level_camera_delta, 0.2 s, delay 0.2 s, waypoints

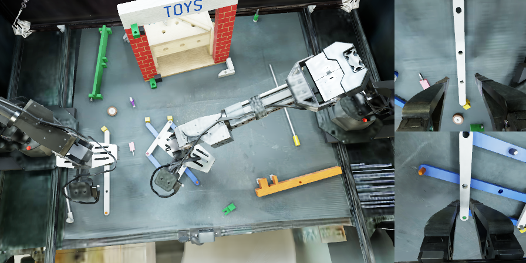R -33 785 183, 0 100 0, -85 0 52, 13. L -282 767 177, -1 100 5, -100 0 -8, 36. Camera 818, -1 95 32, 100 1 0

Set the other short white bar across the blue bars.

R500507499500501500493 L500500500500500500501
